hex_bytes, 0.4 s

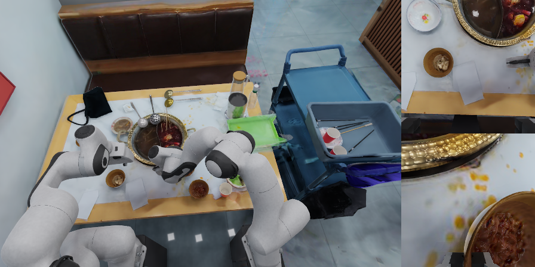R -168 1206 521, 31 95 7, 93 -31 21, 6. L -414 902 418, 2 100 0, 99 -2 11, 78. Camera 1258, -2 84 54, 100 2 0

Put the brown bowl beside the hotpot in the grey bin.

7FC9174B8800800800FFF800800800800800800000
